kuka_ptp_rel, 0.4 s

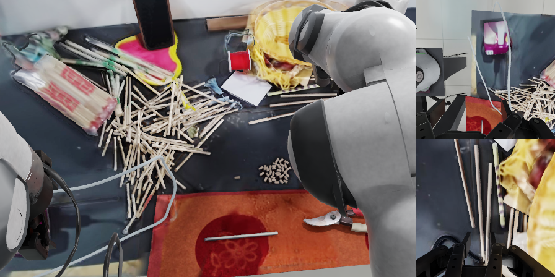R joints 33 34 -38 -120 35 142 -119, 566 -315 28, -2 2 -100, 100 -1 -2, 36. L joints -2 -57 1 -165 0 107 -92, 255 254 273, 0 0 -100, 100 0 0, 88. Camera 30 29 1027, 41 -3 -91, -8 -100 0

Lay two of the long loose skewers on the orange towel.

R: PTP_REL {A1 -0.49, A2 0.97, A3 0.70, A4 0.31, A5 0.86, A6 0.61, A7 -0.51}
R: GRIP(36.1)
